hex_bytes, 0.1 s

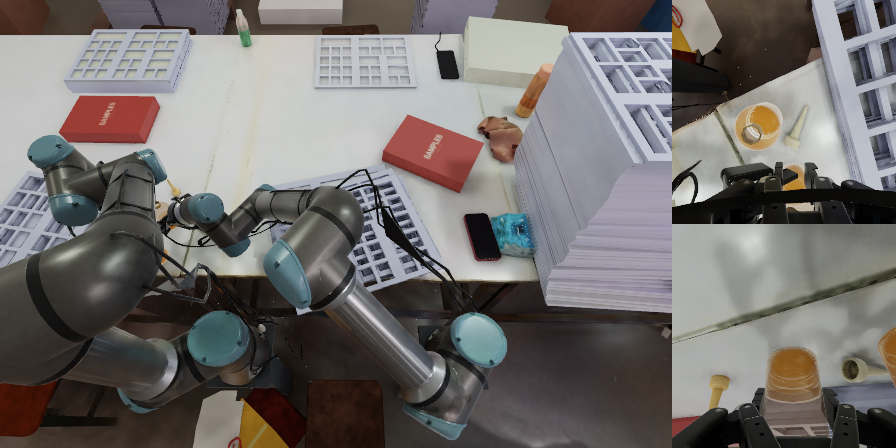R -536 929 576, -69 64 32, -42 0 -91, 59. L -572 847 512, 7 100 6, -88 3 47, 25. Camera 984, -1 86 51, 100 1 0

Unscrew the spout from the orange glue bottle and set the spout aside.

800800800800800800C5084082581C8167D1884B5C
